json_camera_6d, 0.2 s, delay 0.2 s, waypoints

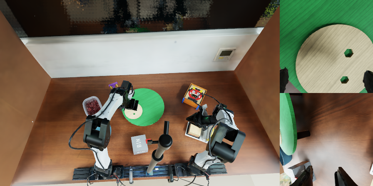R 312 172 953, -66 13 74, 65 59 48, 23. L -67 94 1006, 19 37 91, 97 8 -23, 91. Camera 1012, -2 -55 -83
{"right": {"position": [0.312, 0.172, 0.953], "rotation": [0.373, -0.796, 0.477, 0.652, 0.591, 0.475], "gripper": 0.023}, "left": {"position": [-0.067, 0.094, 1.006], "rotation": [0.156, -0.926, 0.343, 0.970, 0.079, -0.229], "gripper": 0.091}}

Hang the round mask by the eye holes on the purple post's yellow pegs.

{"right": {"position": [0.233, 0.149, 0.953], "rotation": [0.331, -0.788, 0.520, 0.284, 0.608, 0.741], "gripper": 0.024}, "left": {"position": [-0.071, 0.091, 0.998], "rotation": [0.139, -0.937, 0.320, 0.972, 0.067, -0.225], "gripper": 0.090}}
